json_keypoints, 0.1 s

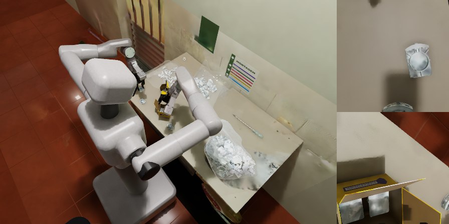R 330 114 101, -28 31 -91, -59 69 42, 34. L 303 332 63, 1 -36 -93, -100 6 -3, 26. Camera -102 -506 1127, 34 45 -83, 80 -60 1
{"right": {"points": [363.3, 76.5, 210.0, 345.8, 95.3, 89.6, 313.8, 132.7, 112.3]}, "left": {"points": [302.3, 375.3, 175.3, 280.1, 333.5, 62.6, 325.8, 330.6, 64.0]}}

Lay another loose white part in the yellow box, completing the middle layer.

{"right": {"points": [363.8, 55.9, 250.6, 351.2, 71.0, 129.2, 319.8, 110.1, 149.3]}, "left": {"points": [314.5, 330.1, 203.7, 305.5, 285.0, 92.4, 324.7, 279.9, 94.7]}}
